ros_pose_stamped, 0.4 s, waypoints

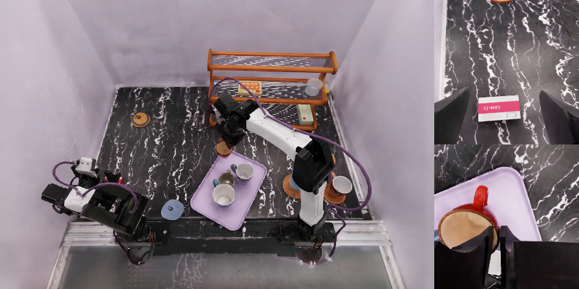R 307 -23 139, 26 26 -93, 60 -80 -5, 5. L 206 454 105, 94 -17 -31, -17 -98 1, 89. Camera -185 0 942, 52 3 -85, 0 -100 -3
right_pose: {position: {x: 0.3071, y: -0.0233, z: 0.1391}, orientation: {x: -0.932, y: -0.309, z: -0.168, w: 0.082}}
right_gripper: {position: 0.0054}
left_pose: {position: {x: 0.2056, y: 0.4544, z: 0.1054}, orientation: {x: 0.806, y: -0.069, z: 0.586, w: 0.053}}
left_gripper: {position: 0.0888}

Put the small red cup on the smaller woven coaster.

right_pose: {position: {x: 0.3372, y: -0.2034, z: 0.1563}, orientation: {x: -0.974, y: -0.115, z: -0.189, w: 0.049}}
right_gripper: {position: 0.0000}
left_pose: {position: {x: 0.2063, y: 0.4556, z: 0.1098}, orientation: {x: 0.805, y: -0.067, z: 0.587, w: 0.056}}
left_gripper: {position: 0.0887}
